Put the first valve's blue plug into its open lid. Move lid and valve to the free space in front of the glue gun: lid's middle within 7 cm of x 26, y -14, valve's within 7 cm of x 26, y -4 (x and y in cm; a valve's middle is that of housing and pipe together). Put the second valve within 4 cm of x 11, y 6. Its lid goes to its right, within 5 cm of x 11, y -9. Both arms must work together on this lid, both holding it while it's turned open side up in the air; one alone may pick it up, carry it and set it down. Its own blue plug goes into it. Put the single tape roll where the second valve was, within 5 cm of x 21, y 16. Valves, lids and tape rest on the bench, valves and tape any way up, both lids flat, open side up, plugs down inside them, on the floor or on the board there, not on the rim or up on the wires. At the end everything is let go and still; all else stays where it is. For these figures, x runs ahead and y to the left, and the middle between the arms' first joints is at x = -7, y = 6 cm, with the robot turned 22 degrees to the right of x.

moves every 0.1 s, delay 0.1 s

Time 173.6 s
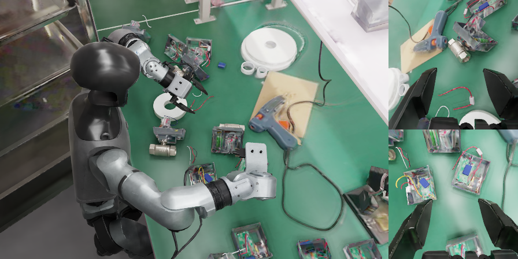C555 R531711362494582557599512493060e490667322 L504711421575562479442549435060e444686462

done
